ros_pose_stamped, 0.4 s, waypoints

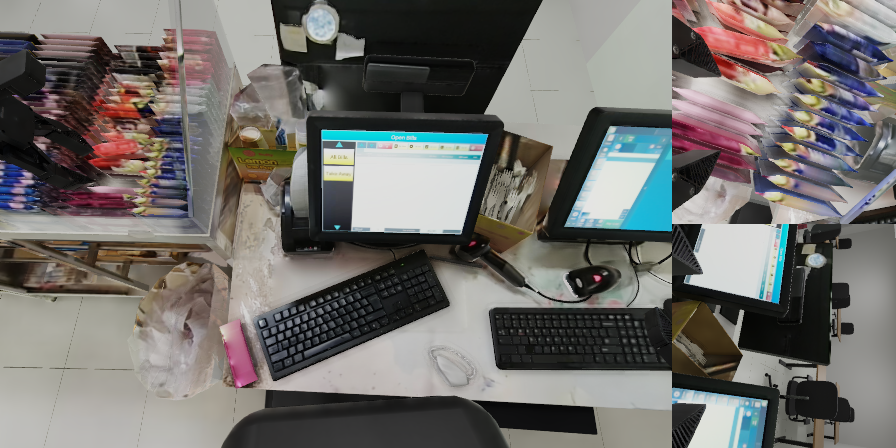R 268 -453 391, 90 35 -28, 36 -93 -1, 103. L 479 480 301, 4 -30 -95, -94 -32 7, 67. Camera 163 11 895, 35 1 -94, 3 -100 0
right_pose: {position: {x: 0.2677, y: -0.4531, z: 0.3909}, orientation: {x: -0.788, y: -0.142, z: -0.588, w: 0.113}}
right_gripper: {position: 0.1030}
left_pose: {position: {x: 0.4791, y: 0.4797, z: 0.3011}, orientation: {x: 0.806, y: -0.571, z: 0.103, w: 0.115}}
left_gripper: {position: 0.0668}

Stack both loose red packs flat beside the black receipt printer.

left_pose: {position: {x: 0.5437, y: 0.4830, z: 0.2610}, orientation: {x: 0.714, y: -0.700, z: 0.017, w: 0.009}}
left_gripper: {position: 0.0677}
